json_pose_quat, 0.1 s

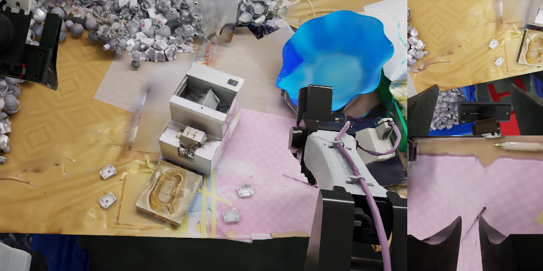R 374 -235 67, 39 -46 -80, -89 -41 -19, 21. L 274 277 318, 49 0 -87, 1 -100 0, 87. Camera -63 -99 802, 52 14 -84, 26 -97 0
{"right": {"position": [0.374, -0.235, 0.067], "rotation": [0.085, 0.783, -0.534, 0.306], "gripper": 0.021}, "left": {"position": [0.274, 0.277, 0.318], "rotation": [0.001, -0.967, -0.006, -0.254], "gripper": 0.087}}

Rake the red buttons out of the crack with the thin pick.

{"right": {"position": [0.364, -0.236, 0.068], "rotation": [0.061, 0.847, -0.417, 0.325], "gripper": 0.022}}
